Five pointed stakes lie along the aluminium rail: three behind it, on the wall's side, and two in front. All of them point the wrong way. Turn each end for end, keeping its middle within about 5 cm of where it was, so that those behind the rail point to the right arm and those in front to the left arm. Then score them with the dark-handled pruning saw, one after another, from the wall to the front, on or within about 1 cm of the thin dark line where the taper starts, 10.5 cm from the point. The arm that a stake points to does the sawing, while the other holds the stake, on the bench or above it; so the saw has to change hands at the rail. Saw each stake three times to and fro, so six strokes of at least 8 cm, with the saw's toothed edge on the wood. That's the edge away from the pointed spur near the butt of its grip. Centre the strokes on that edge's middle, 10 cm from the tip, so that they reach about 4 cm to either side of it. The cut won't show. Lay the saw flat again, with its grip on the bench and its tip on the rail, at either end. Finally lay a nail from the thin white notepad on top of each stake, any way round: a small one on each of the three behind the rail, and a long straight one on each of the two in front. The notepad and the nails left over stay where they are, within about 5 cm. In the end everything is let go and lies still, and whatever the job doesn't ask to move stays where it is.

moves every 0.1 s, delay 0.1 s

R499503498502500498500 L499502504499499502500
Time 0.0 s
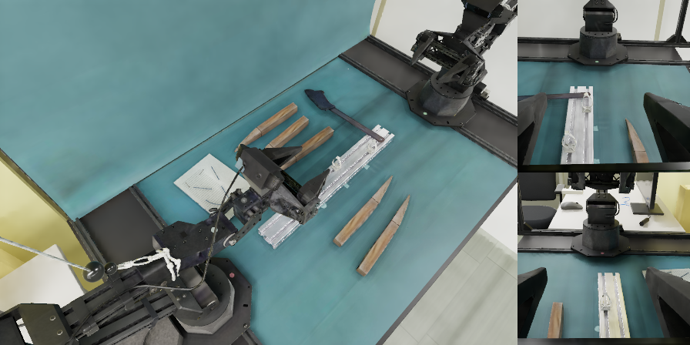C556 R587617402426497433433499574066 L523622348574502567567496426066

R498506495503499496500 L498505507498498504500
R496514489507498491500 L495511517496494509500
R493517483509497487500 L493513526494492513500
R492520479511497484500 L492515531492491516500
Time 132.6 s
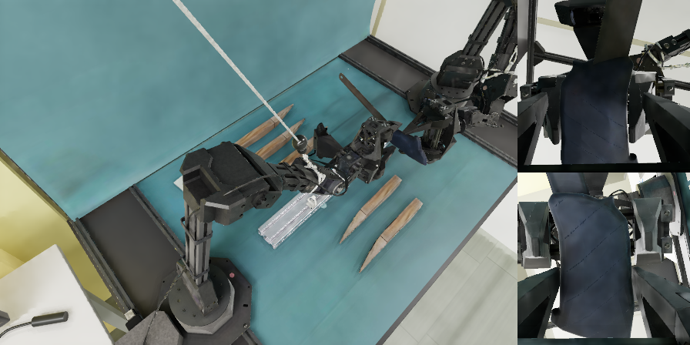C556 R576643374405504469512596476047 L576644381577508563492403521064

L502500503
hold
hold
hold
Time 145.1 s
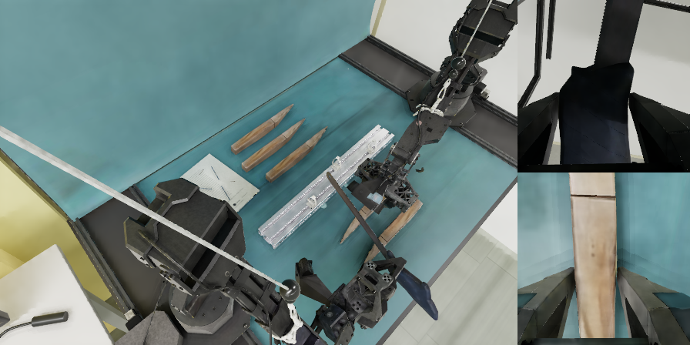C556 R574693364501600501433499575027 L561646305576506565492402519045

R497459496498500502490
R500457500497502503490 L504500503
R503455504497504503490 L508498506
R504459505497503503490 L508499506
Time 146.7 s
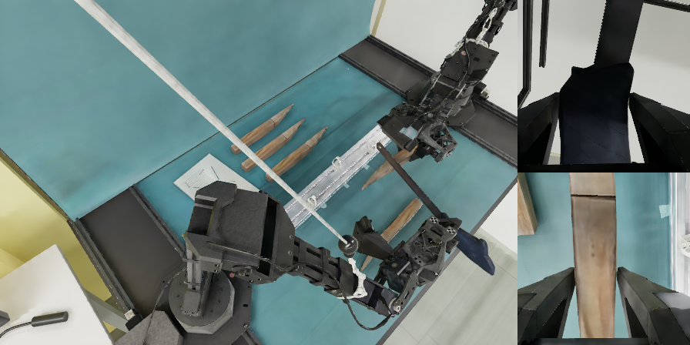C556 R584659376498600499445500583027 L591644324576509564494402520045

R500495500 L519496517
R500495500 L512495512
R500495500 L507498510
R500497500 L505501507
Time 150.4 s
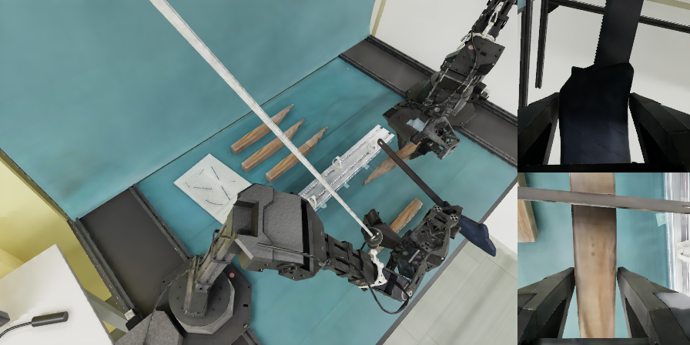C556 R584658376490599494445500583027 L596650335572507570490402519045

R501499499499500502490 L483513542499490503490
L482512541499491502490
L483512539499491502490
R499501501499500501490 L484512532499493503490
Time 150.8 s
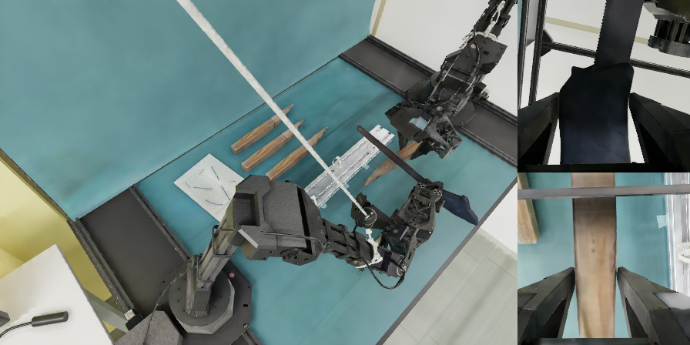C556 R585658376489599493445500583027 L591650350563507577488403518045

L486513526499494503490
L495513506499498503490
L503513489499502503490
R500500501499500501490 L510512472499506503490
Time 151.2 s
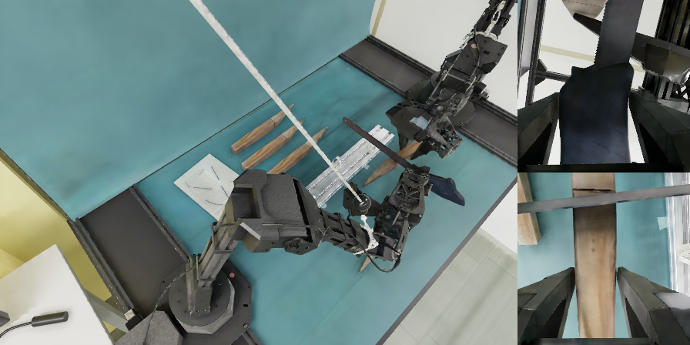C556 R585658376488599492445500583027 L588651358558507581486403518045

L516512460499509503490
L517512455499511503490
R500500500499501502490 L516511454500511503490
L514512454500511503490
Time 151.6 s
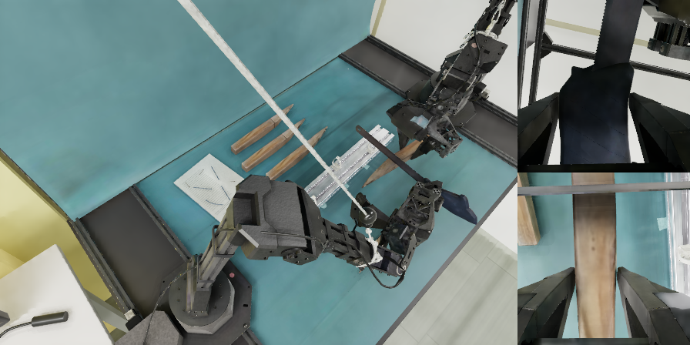C556 R585658376487599491445500583027 L592651347565507576488403519045

L513512455500510503490
L510512460499509503490
R500500500499500501490 L507512467499507503490
L502512488499503503490
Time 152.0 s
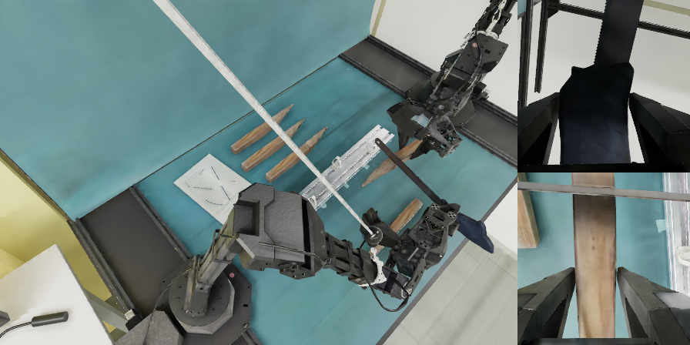C556 R584658376486599491445500584027 L597651334572507569490403520045

L497512505500499503490
L492512522500495503490
R500500500499500501490 L488512536499492503490
L485512541499491503490
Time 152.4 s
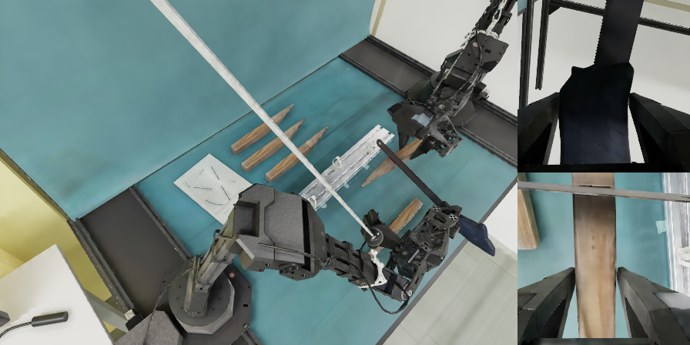C556 R584658376485598490445500584027 L596651336571507570490402520045

R501500499499500502490 L484512541499491503490
R500499499 L483511539499491503490
R500500500 L483512537499491503490
L484511531499493503490
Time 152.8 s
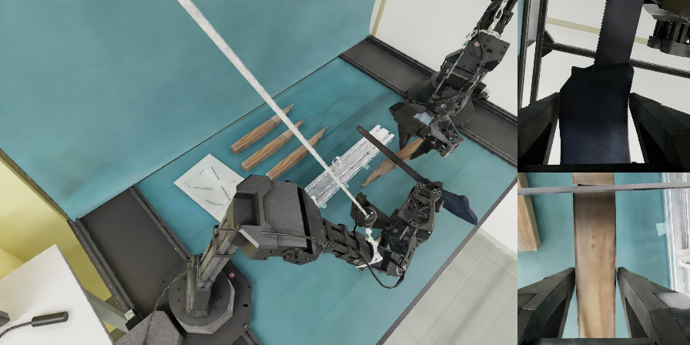C556 R584658376483598489445500584027 L591651350563507577488402519045

L486511526499494503490
R500500500499500501490 L495511507499498503490
L503511489499502503490
L511511472499507503490
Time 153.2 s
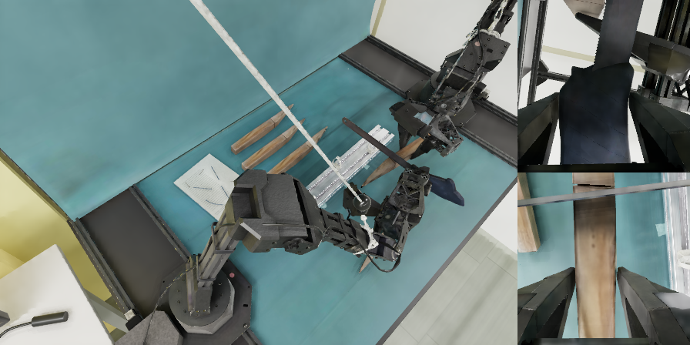C556 R584658376483598489445500584027 L587651358558507581487403518045

R500500500499500502490 L516511459500510503490
L517510454500511503490
L516511454499511503490
L514511454499510503490
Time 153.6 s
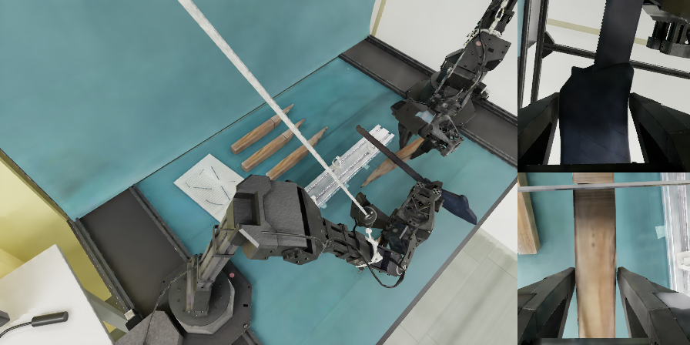C556 R584658376481597488445500584027 L592651347565507576489402519045

R500500500499500501490 L513511456499510502490
L510510461500509502490
L507511467500507503490
R500500500500500501490 L502511487500503503490
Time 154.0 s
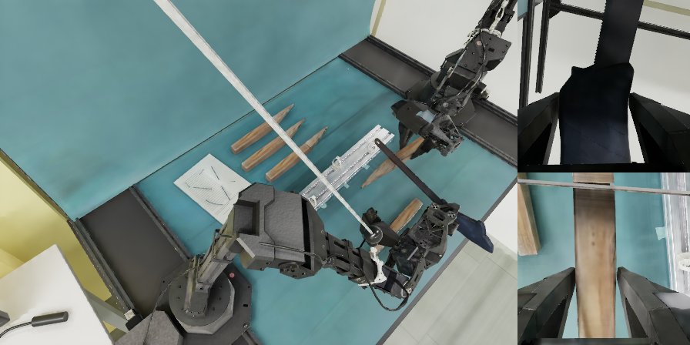C556 R584658376481597487445500584027 L597651334572507569490403520045

L497511505500499503490
R500500500499500501490 L491511523500495503490
L487511536500492503490
R500500500499500502490 L485511541500491503490
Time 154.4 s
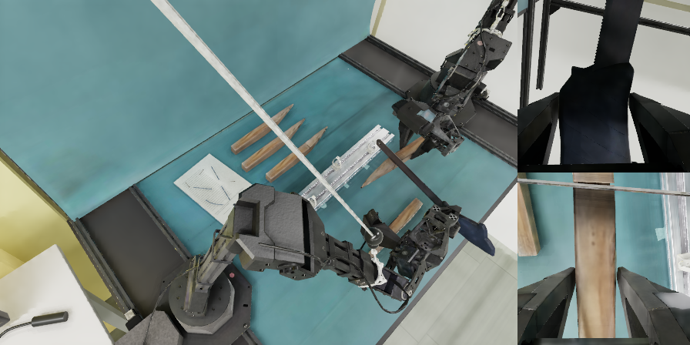C556 R584658376480597487445500584027 L596651336571507570490403520045

L484511541499491503490
L483511539499491503490
L483511537499491503490
R500500500499500501490 L484511531499493503490
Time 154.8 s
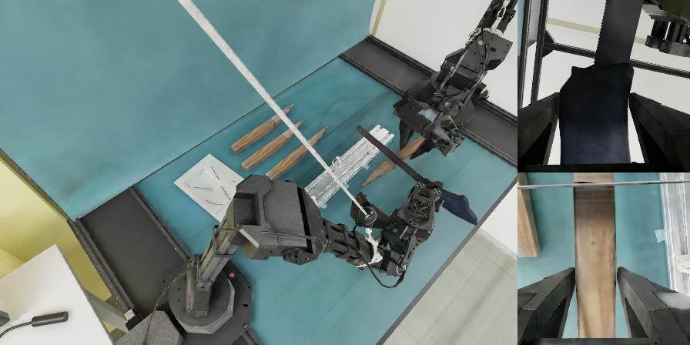C556 R584658376479597486445500584027 L591651350563507577488403519045

L487511525500494503490
L495511506500498503490
L503511490500502503490
R500500500499500501490 L511510472499507503490
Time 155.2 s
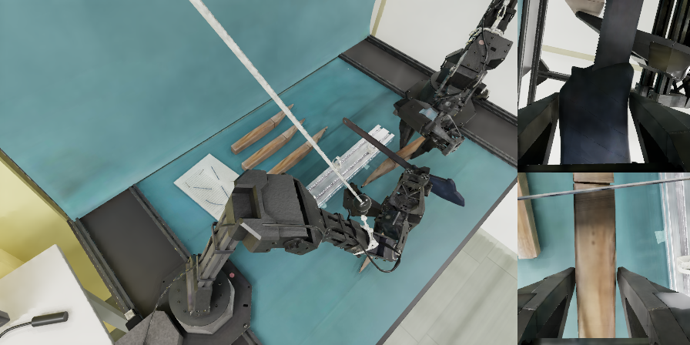C556 R584658376478596485445500584027 L588651358558507581487403518045

L515511460499509503490
R499500500499500502490 L517511455499511503490
L516511454500511503490
L514511454500510503490
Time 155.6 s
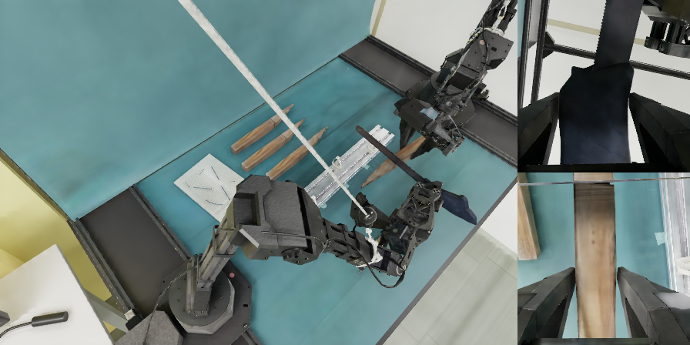C556 R584658376477596485445500584027 L592651347565507576489402519045

R500499500499500502490 L513511456500510503490
L508510469499507502490
L505510475500506502490
L505511476500505503490
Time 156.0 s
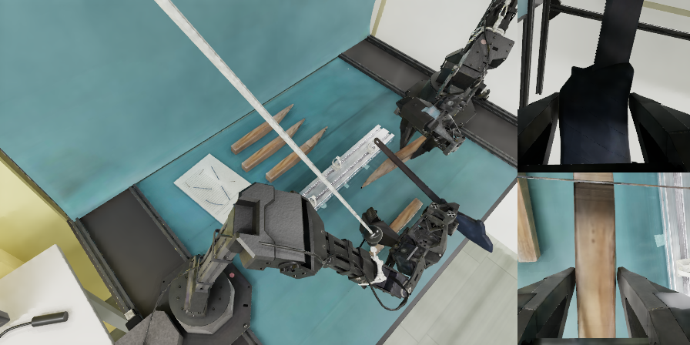C556 R584658376475596484445500584027 L596651335572507570490402520045

L503512481500504503490
L502511486500503503490
L500511493500502503490
L500505495
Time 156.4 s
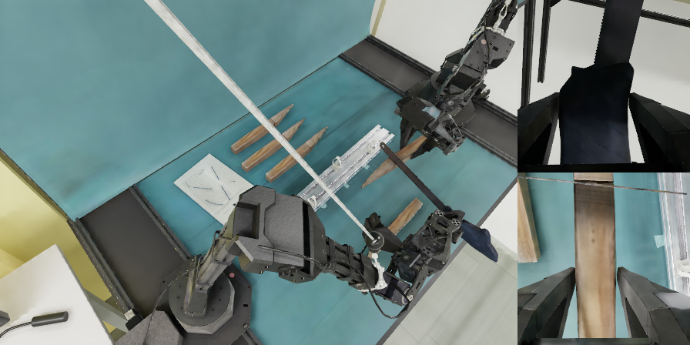C556 R584658376475595484445500584027 L598651331574507567491402520045

L500500495500501503490
L500496495
L500493495
L501492495
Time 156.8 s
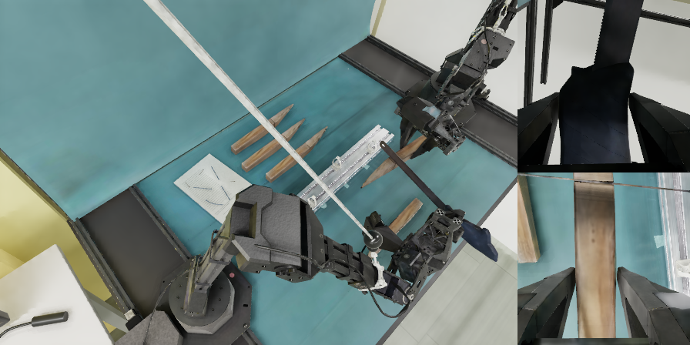C556 R584657376475595484445500584027 L597650331573508568492402520045

L501493495
L501493495
L501493495
L501496495
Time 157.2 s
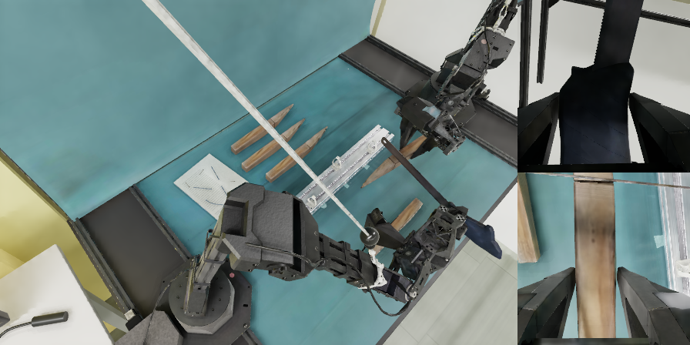C556 R584657376475595484445500584027 L597647331573508568492402520045

L502499495
L502501495
L502502494
L501502495
L501502495
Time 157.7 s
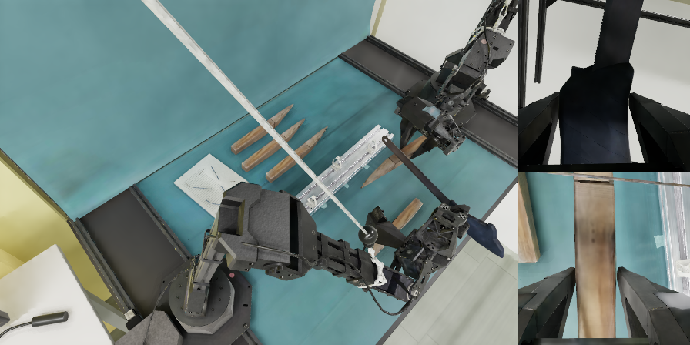C556 R584657376475595484445500584027 L597646331573508568492402520045

L501502495
L501501496
L500501498
hold
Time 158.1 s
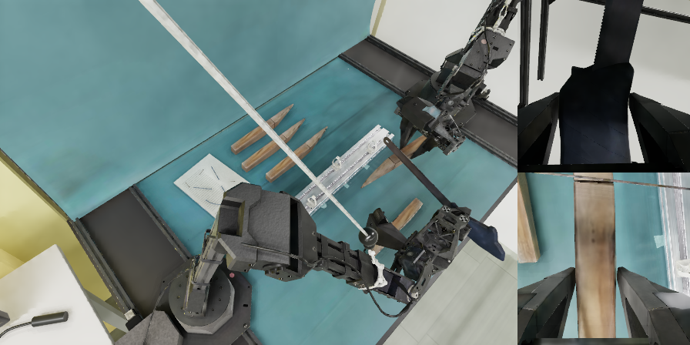C556 R584657376475595484445500584027 L598646330574509567493402520045

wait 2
L495500496
L489499493
R498504497500499500490 L478498485
R495507494500498500490 L469500481
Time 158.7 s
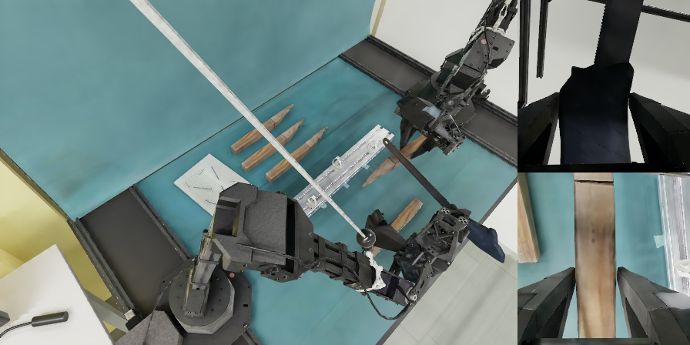C556 R584657376475595484445500584027 L596645328574509567493402520045

R494508493 L472501484
R488515486500496500490 L471505483
R481520479500494500490 L467508482500500501490
R480521478499494500490 L469509482
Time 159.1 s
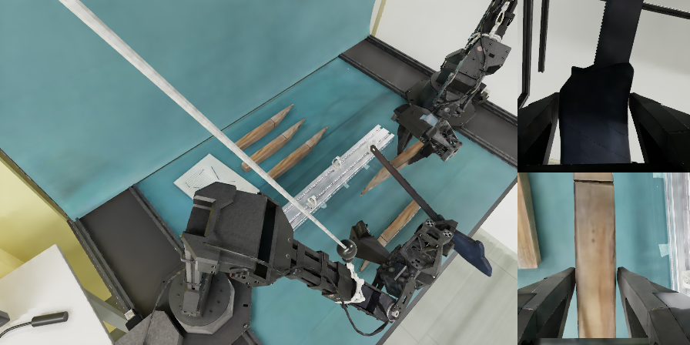C556 R583661373476596483442499581027 L586644321574508566493402520045

R478523479499494500490 L468510481500501501490
R478526479499494500490 L466512481
R479524480499495500490 L468512483500501501490
R484529486 L469512482
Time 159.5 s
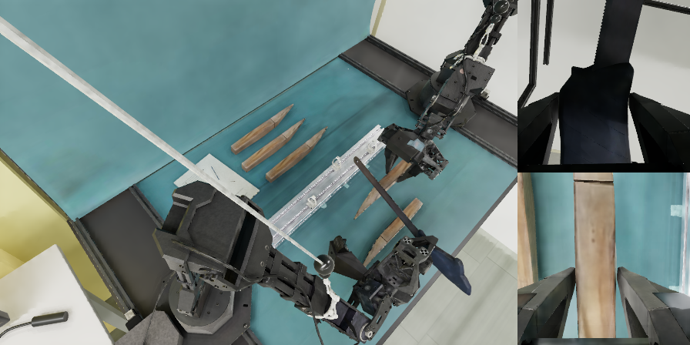C556 R577670366477596482435499576027 L576645314576508565493402520045

R489532491 L469512484
R492532495 L470511485500500502490
R495530499 L478510490
R497527502 L485510495
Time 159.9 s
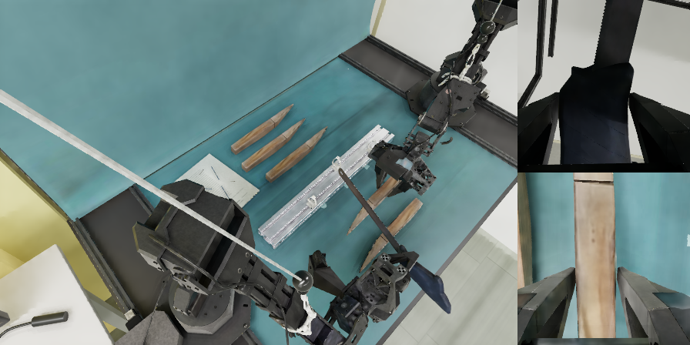C556 R574680362477595480433500574027 L566646307577508564493402521045

R497522502 L489510498
R498519503 L491509499
R498515503 L493508500
R498513503 L494508500
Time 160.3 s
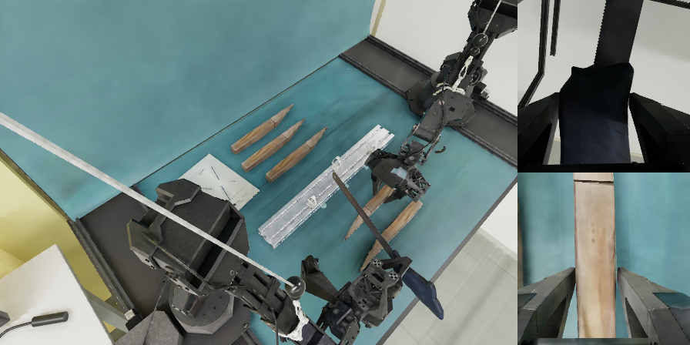C556 R574687362477595480433500574027 L564647306577508564493402521045

R498512503 L495508501
R498512503 L496508501
R498511503 L496508502
R498510503 L497507502
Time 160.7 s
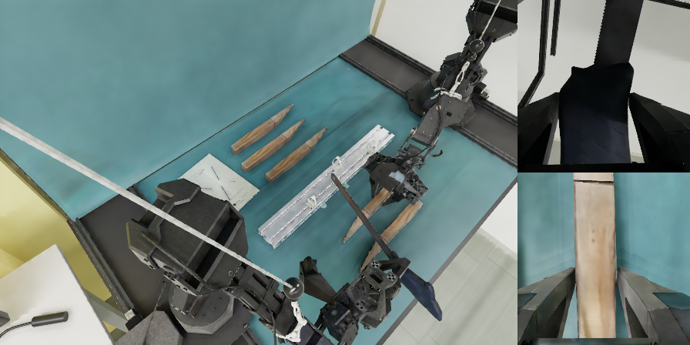C556 R574690362477595480433500574027 L563647305576508564493402521045

R498508503 L497507502
R498505504 L497507502
R498503503 L498506501
R498503504 L499506501
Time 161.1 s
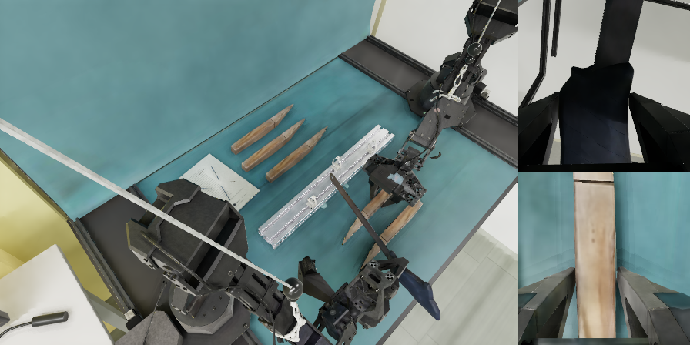C556 R574692362477595480433500574027 L562648306576508564493402521045

R498503503 L499504501
R498503503
R498502502
R499502502
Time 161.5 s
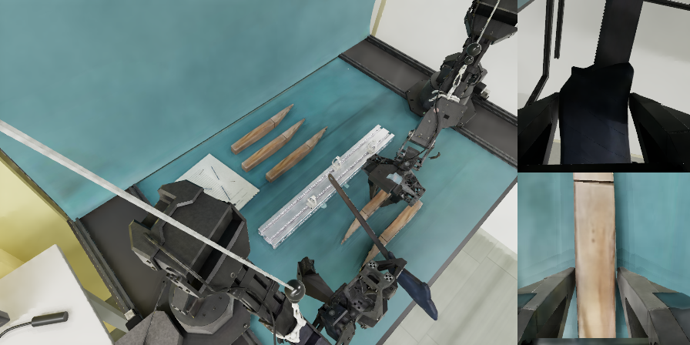C556 R574692362477595480433500574027 L562649306576509564494402520045

hold
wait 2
R500500500500499500521
R500500500500499500521
R500500501500500500518
